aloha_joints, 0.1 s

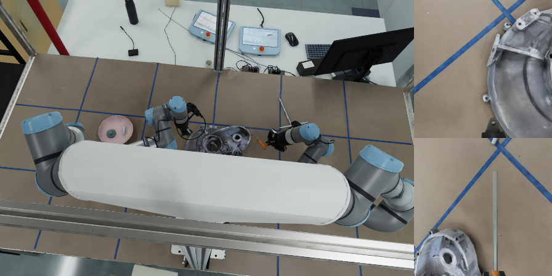R joints 45 -87 106 -42 121 115, 443 -314 149, 17 43 -89, -65 -63 -43, 14. L joints -37 -127 -94 -93 -115 -23, 478 142 107, 3 -6 -100, -66 -75 3, 16. Camera -261 -24 1645, 42 2 -91, 10 -100 2
[-0.642, -2.215, -1.648, -1.618, -2.010, -0.407, 0.19, 0.780, -1.521, 1.851, -0.732, 2.106, 2.005, 0.16]

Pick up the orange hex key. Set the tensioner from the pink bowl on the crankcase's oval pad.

[-0.658, -2.542, -1.309, -1.565, -2.011, 0.244, 0.00, 0.771, -1.461, 1.776, -0.462, 2.066, 2.655, 0.00]
